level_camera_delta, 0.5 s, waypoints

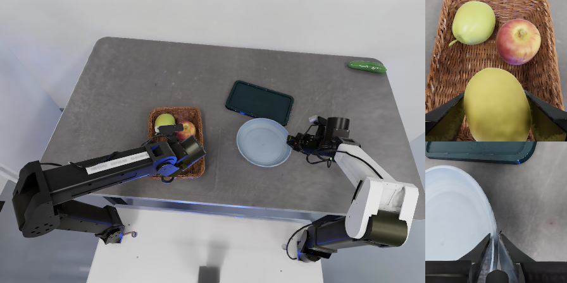R 295 778 416, -42 75 50, 86 51 -4, 5. L -106 720 357, -10 77 63, 99 1 14, 54. Camera 848, 2 88 47, 100 -2 0

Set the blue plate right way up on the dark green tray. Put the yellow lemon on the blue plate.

R483495698497501501495 L500500500500500500460
